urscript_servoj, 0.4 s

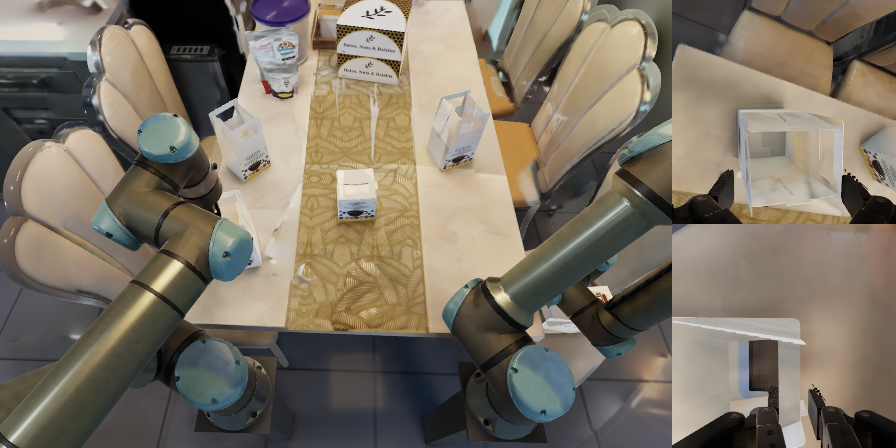R joints 31 -47 142 -185 -90 -63, 296 -525 -181, -1 1 -100, -9 100 1, 27. L joints 64 -129 131 -104 -80 50, 325 331 242, 26 8 -96, 93 26 27, 87. Camera -146 49 942, 53 3 -85, 3 -100 -2
servoj([0.5389, -0.8289, 2.4746, -3.2247, -1.5755, -1.1040]) # right
rq_move(178) # right
servoj([1.1166, -2.2552, 2.2854, -1.8118, -1.3971, 0.8733]) # left
rq_move(3) # left

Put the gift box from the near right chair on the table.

servoj([0.6072, -0.8345, 2.4262, -3.1739, -1.5787, -0.8935]) # right
rq_move(179) # right
rq_move(1) # left
